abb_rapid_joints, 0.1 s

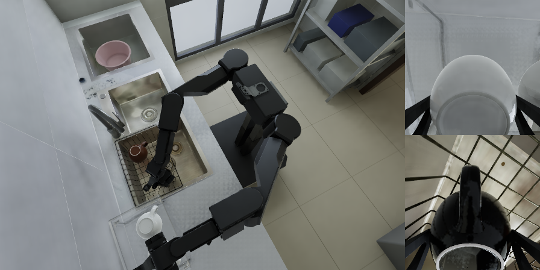R joints -86 -8 112 -46 -110 -23 70, 668 76 141, 1 0 -100, 48 -88 1, 99. L joints 105 -33 -117 36 112 4 -77, 759 408 348, 22 2 -98, 7 -100 0, 94. Torso joints 120. Base. Camera 563 361 1221, -17 -35 -92, -90 44 0
T_ROB_R: MoveAbsJ [-86.2,-8.2,111.7,-46.2,-109.8,-23.3,70.1], vmax, fine, tool0;
T_ROB_R: g_MoveTo 98.9;
T_ROB_L: MoveAbsJ [105.3,-33.3,-116.9,35.8,112.1,3.5,-77.2], vmax, fine, tool0;
T_ROB_L: g_MoveTo 93.8;
Set_torso [120.0];
Set_base [0.0,0.0,0.0];

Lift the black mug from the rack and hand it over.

T_ROB_R: MoveAbsJ [-85.8,-8.1,112.0,-46.0,-109.8,-23.0,70.4], vmax, fine, tool0;
T_ROB_R: g_MoveTo 59.3;
T_ROB_L: MoveAbsJ [105.3,-33.3,-116.9,35.8,112.1,3.5,-77.1], vmax, fine, tool0;
T_ROB_L: g_MoveTo 93.2;
